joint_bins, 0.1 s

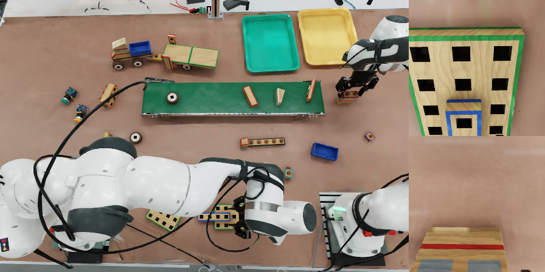R joints 1 22 -7 -125 0 132 -9, 480 -583 50, -26 -1 -96, 5 -100 0, 86. L joints -77 49 -20 -78 13 94 -10, -25 -57 73, -1 50 -86, -100 -1 0, 53. Camera -22 4 1024, 31 4 -95, 1 -100 -4

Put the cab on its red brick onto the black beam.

128 128 128 128 128 128 128 245 128 128 128 128 128 128 128 153
